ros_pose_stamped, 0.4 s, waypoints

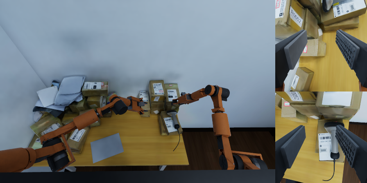R 607 -281 316, 41 21 -89, 12 -98 -18, 49. L 591 -66 298, 36 -55 -75, -91 -6 -40, 46. Base. Camera 59 1 1065, 66 -1 -75, -1 -100 0
right_pose: {position: {x: 0.6068, y: -0.2809, z: 0.3161}, orientation: {x: -0.971, y: -0.039, z: -0.214, w: 0.099}}
right_gripper: {position: 0.0486}
left_pose: {position: {x: 0.5909, y: -0.0663, z: 0.2984}, orientation: {x: 0.640, y: -0.682, z: 0.349, w: 0.060}}
left_gripper: {position: 0.0461}
base: {forward: 0.0000, left: 0.0000, turn_left: 0.000}

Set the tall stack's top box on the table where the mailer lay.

right_pose: {position: {x: 0.6056, y: -0.2804, z: 0.3165}, orientation: {x: -0.971, y: -0.039, z: -0.214, w: 0.100}}
right_gripper: {position: 0.0505}
left_pose: {position: {x: 0.5946, y: -0.0716, z: 0.3027}, orientation: {x: 0.635, y: -0.686, z: 0.352, w: 0.058}}
left_gripper: {position: 0.0482}
base: {forward: -0.0002, left: 0.0002, turn_left: 0.000}
